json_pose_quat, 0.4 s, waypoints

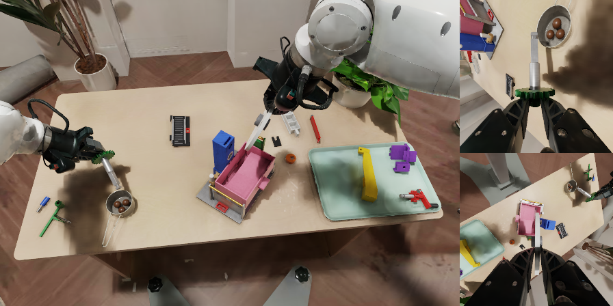R 488 -93 349, 16 23 -96, 44 85 28, 8. L 543 355 118, 27 -47 -84, -25 81 -53, 16. Camera 83 16 816, 53 -2 -85, -5 -100 0
{"right": {"position": [0.488, -0.093, 0.349], "rotation": [0.052, 0.236, 0.961, 0.134], "gripper": 0.008}, "left": {"position": [0.543, 0.355, 0.118], "rotation": [0.098, -0.159, 0.946, -0.264], "gripper": 0.016}}

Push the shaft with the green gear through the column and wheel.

{"right": {"position": [0.484, -0.033, 0.269], "rotation": [0.006, 0.304, 0.953, 0.017], "gripper": 0.000}, "left": {"position": [0.591, 0.255, 0.141], "rotation": [0.172, -0.203, 0.843, -0.467], "gripper": 0.000}}
